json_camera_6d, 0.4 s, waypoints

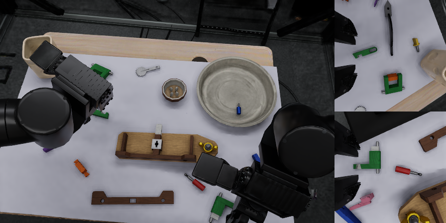R 167 224 648, -1 41 91, 44 -82 38, 37. L -190 -15 717, -17 16 97, 58 -78 23, 42. Camera 759, 0 -41 -91
{"right": {"position": [0.167, 0.224, 0.648], "rotation": [-0.899, -0.404, 0.169, 0.438, -0.816, 0.378], "gripper": 0.037}, "left": {"position": [-0.190, -0.015, 0.717], "rotation": [-0.800, -0.598, -0.040, 0.575, -0.785, 0.230], "gripper": 0.042}}

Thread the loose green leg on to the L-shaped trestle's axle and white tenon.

{"right": {"position": [0.167, 0.224, 0.648], "rotation": [-0.900, -0.403, 0.168, 0.436, -0.817, 0.377], "gripper": 0.037}, "left": {"position": [-0.198, -0.023, 0.727], "rotation": [-0.917, -0.385, -0.109, 0.322, -0.872, 0.369], "gripper": 0.041}}
